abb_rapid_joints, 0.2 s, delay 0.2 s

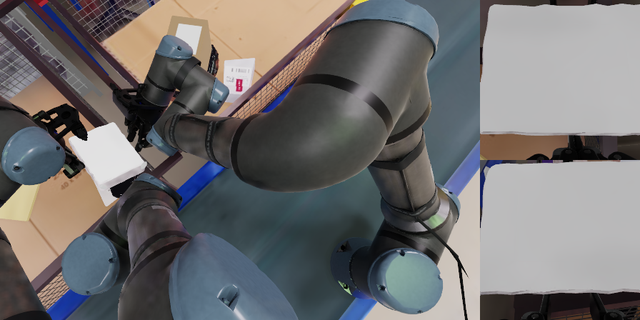R joints -31 -132 -92 -31 137 -67, 307 337 463, -54 52 -66, 72 69 -5, 40. L joints -33 -56 -143 -72 94 103, 219 435 530, -7 3 -100, -72 -70 3, 0. Camera 75 -1 1147, 27 4 -96, 5 -100 -2
T_ROB_R: MoveAbsJ [-30.9,-132.2,-92.0,-31.1,137.2,-66.9], vmax, fine, tool0;
T_ROB_R: g_MoveTo 39.5;
T_ROB_L: MoveAbsJ [-33.2,-55.8,-142.9,-72.1,94.4,102.6], vmax, fine, tool0;
T_ROB_L: g_MoveTo 0.3;

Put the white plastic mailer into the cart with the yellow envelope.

T_ROB_R: MoveAbsJ [-29.4,-136.3,-85.1,-33.2,140.0,-67.8], vmax, fine, tool0;
T_ROB_R: g_MoveTo 39.0;
T_ROB_L: MoveAbsJ [-30.9,-59.3,-141.7,-69.7,96.1,102.4], vmax, fine, tool0;
T_ROB_L: g_MoveTo 0.0;
